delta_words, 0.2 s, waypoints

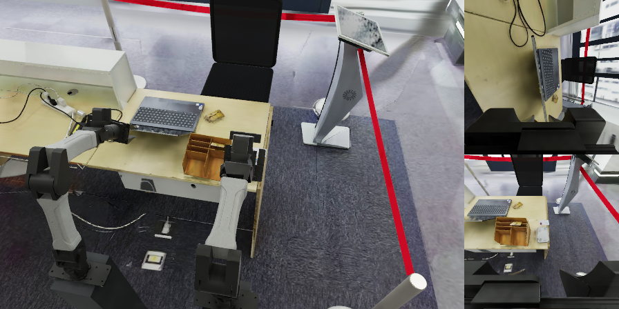R 37 817 641, 14 65 75, 98 0 -18, 74. L -408 907 925, 13 63 76, 24 -77 59, 32. Camera 1087, 0 75 66, 100 0 0

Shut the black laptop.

R right 0 L left 2 down 4 near 1 tipaway 8 cw 6 tipleft 9 close 8
